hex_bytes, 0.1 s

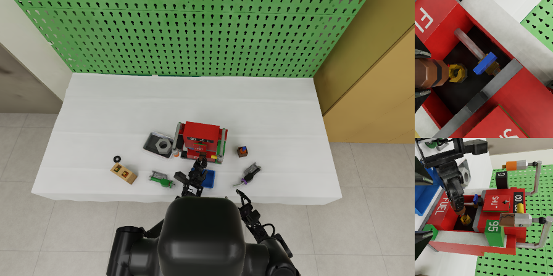R 136 1043 175, -52 17 84, 85 0 53, 54. L -12 1132 380, 26 11 96, 69 -72 -11, 38. Camera 1249, 2 91 42, 100 -2 0

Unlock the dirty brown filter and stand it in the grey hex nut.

8008008008008008007EE80E7E47438387D57D2FFF
